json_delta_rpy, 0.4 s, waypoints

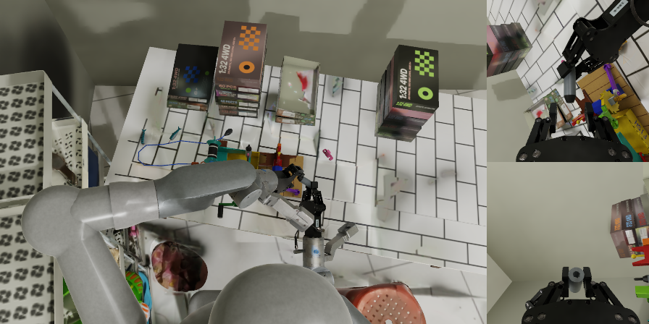R 420 -140 213, 94 4 34, 29 40 -87, 17. L 422 -86 263, 33 -56 -76, -51 57 -64, 35. Camera 68 54 1236, 38 -1 -93, 2 -100 2

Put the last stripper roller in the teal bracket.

{"right": {"position": {"x": 0.1, "y": 0.0, "z": -0.3}, "grip": 0.05}, "left": {"position": {"x": 11.4, "y": -25.8, "z": -32.3}, "rotation": {"roll": 0.0, "pitch": 0.5, "yaw": 0.1}, "grip": 0.52}}
